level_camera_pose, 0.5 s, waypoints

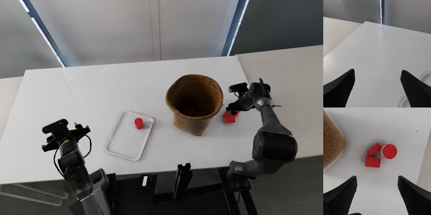R 355 818 490, 2 98 22, 96 -8 27, 73. L -393 692 330, -49 50 72, 85 10 51, 79. Camera 972, -2 85 53, 100 2 0
R589704373502598522596492527073 L402673332451550572585510551079

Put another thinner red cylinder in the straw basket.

R588724375498600506599501514073 L402673332451550572585510551080
